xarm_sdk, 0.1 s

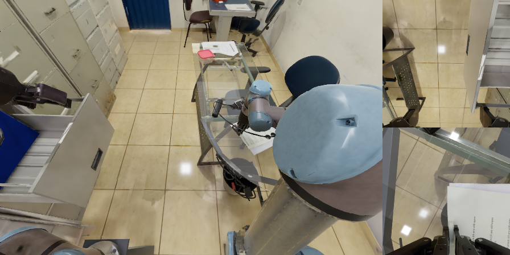R 540 -277 37, 0 0 -100, 44 -90 0, 9. L 370 358 430, 47 -1 -88, 1 100 -1, 88. Camera 75 -4 732, 58 -1 -81, -1 -100 1
right.set_servo_cartesian([539.8, -276.5, 37.0, 180.0, -0.2, 25.9])
right.set_gripper_position(83)
left.set_servo_cartesian([370.2, 357.8, 429.7, -179.3, 27.9, 179.8])
left.set_gripper_position(850)

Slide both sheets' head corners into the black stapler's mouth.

right.set_servo_cartesian([563.3, -281.3, 37.9, 180.1, -0.2, 31.2])
right.set_gripper_position(0)
